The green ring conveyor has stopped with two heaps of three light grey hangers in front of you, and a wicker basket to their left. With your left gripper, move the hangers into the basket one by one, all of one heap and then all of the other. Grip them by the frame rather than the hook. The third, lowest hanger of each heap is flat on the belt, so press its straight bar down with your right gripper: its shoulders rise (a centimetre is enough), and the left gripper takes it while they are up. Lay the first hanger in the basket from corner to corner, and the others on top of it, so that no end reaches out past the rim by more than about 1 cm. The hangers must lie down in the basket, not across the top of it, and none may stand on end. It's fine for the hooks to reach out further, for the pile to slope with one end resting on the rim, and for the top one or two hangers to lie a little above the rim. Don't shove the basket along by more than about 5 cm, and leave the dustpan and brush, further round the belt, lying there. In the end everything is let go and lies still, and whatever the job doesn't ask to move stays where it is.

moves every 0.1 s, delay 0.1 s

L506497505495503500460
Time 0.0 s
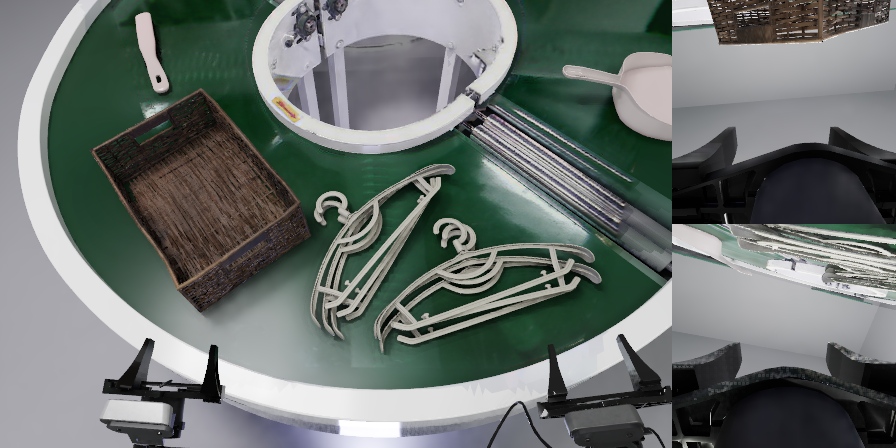C561 R574678298494507600403525493085 L431671297507484598400492505085

L512494511490506499460
L519489519485509499460
L525482524484510499478
L529482528484511499491
L531484530484511499500
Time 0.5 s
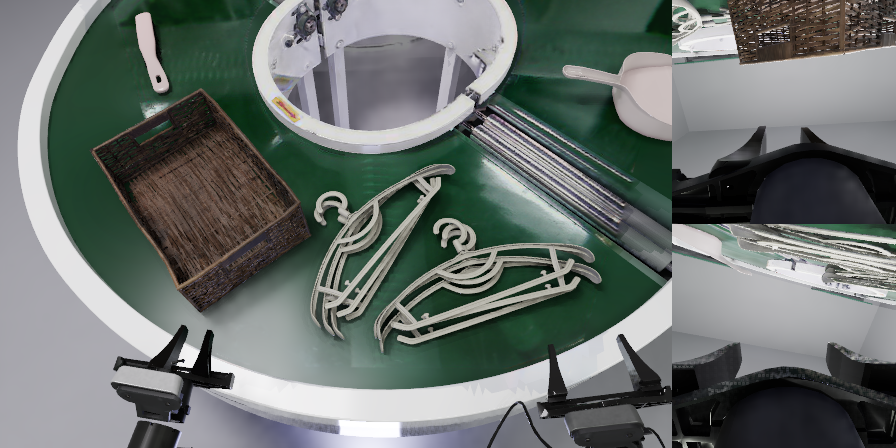C561 R574678298494507600403525493085 L437671303516503599402491516030

L532487531485510499500
L533489531486510498500
L535491530488510498500
L536492529489510498500
L535492528490511499500
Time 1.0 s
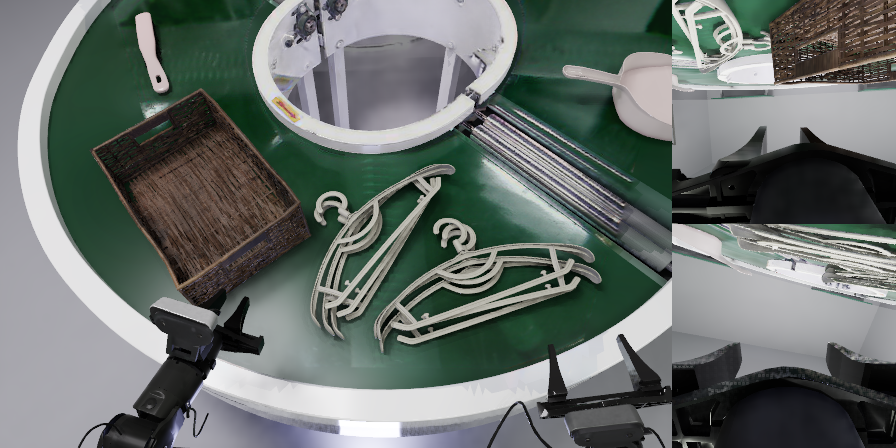C561 R574678298494507600403525493085 L450670314529527592405497531029

L536493527491511498500
L538493526491512498500
L539494525492512497500
L541492523493512496500
L542493521492512496500
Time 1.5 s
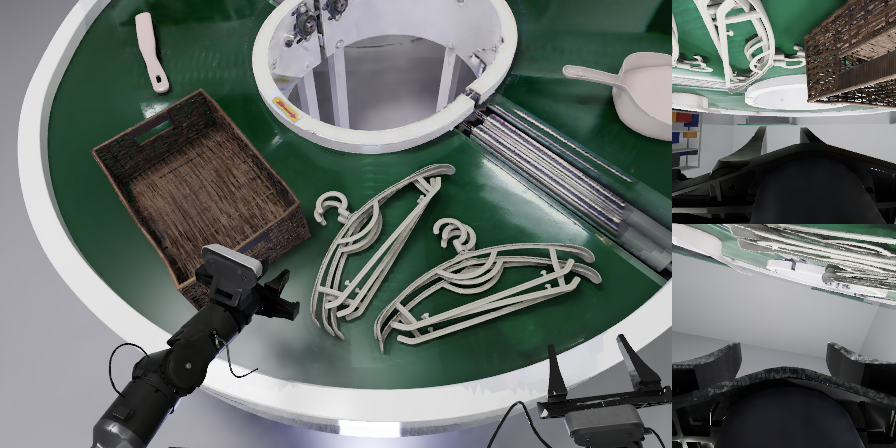C561 R574678298494507600403525493085 L464673326540542582410502543029

L543493519492512496500
L545493516492513496500
L546492515492513495500
L545491513492513495500
L545489513491514495500
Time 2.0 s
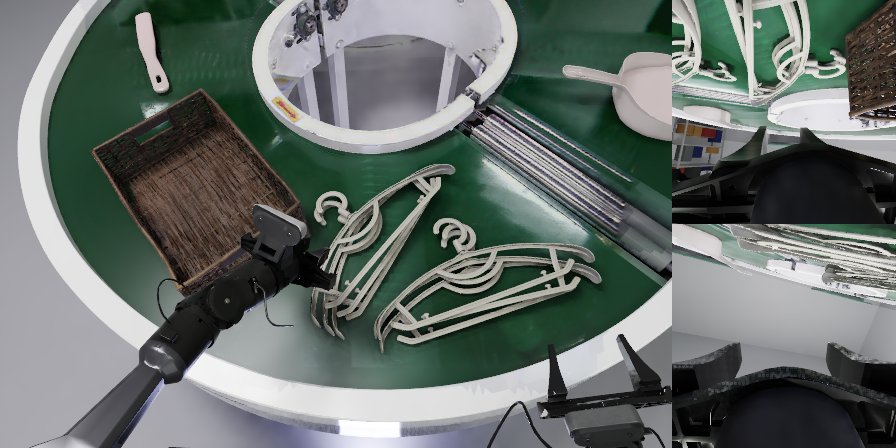C561 R574678298494507600403525493085 L481678337550553568416510554029

L545488512490514494500
L544488512487514495500
L542488512485515497500
L537494511483514500500
L532498509482513502500
